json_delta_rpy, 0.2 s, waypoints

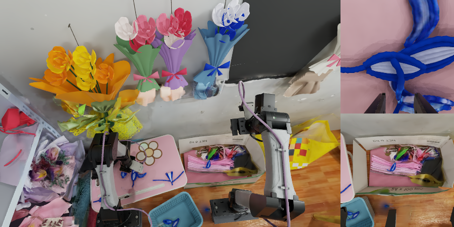R 272 -324 771, 44 -1 -90, -2 -100 0, 90. L 296 264 329, -1 2 -100, -94 35 2, 25. Camera -93 12 1455, 57 -3 -82, -10 -99 -3

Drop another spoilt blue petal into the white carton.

{"right": {"position": {"x": -0.1, "y": 0.1, "z": 0.0}}, "left": {"position": {"x": 1.0, "y": 2.3, "z": -11.9}, "rotation": {"roll": -0.3, "pitch": -0.7, "yaw": -0.3}}}
